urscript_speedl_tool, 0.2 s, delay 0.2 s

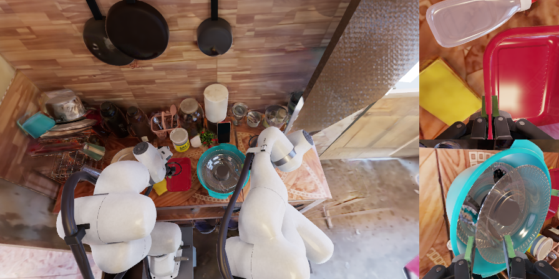R 159 998 408, -57 82 -1, -82 -57 -8, 40. L -252 1127 413, 15 99 0, 99 -15 6, 8. Camera 1210, -2 87 49, 100 2 0

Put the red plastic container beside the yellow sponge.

speedl(in_tool([-0.011, 0.001, 0.016, -0.03, -0.03, 0.08]), a=5) # right
rq_move(142) # right
speedl(in_tool([0.000, 0.000, 0.000, 0.00, 0.00, 0.00]), a=5) # left
rq_move(255) # left
